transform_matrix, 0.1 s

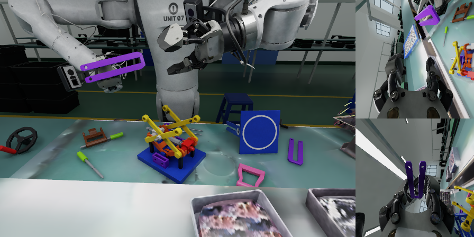R 415 -166 293, 89 32 33, 25 27 -93, 40. L 475 -4 333, 12 -95 -29, -48 20 -86, 58. Camera 844 18 394, -87 0 -49, 0 100 0
right matrix: 0.383 0.253 0.889 0.415 -0.910 0.270 0.315 -0.166 -0.160 -0.929 0.333 0.293; gripper: 0.040
left matrix: -0.869 -0.480 0.122 0.475 -0.242 0.196 -0.950 -0.004 0.432 -0.855 -0.286 0.333; gripper: 0.058

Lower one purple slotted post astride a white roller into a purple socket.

right matrix: 0.426 0.115 0.897 0.411 -0.891 0.224 0.395 -0.147 -0.155 -0.968 0.198 0.282; gripper: 0.000
left matrix: -0.911 -0.363 0.195 0.447 -0.279 0.195 -0.940 -0.007 0.304 -0.911 -0.279 0.327
